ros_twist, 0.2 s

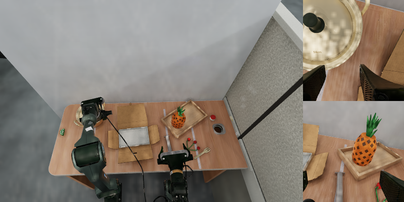R 178 -156 134, 93 0 -36, 6 -98 16, 100. L 364 249 117, 32 10 -94, 27 -96 -1, 49. Camera -122 -37 1001, 56 -2 -83, -3 -100 0

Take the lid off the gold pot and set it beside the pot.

right_twist: {linear: {x: 0.000, y: 0.000, z: 0.000}, angular: {x: 0.00, y: 0.00, z: 0.00}}
right_gripper: {position: 0.100}
left_twist: {linear: {x: 0.044, y: 0.057, z: 0.023}, angular: {x: 0.00, y: -0.10, z: 0.08}}
left_gripper: {position: 0.050}
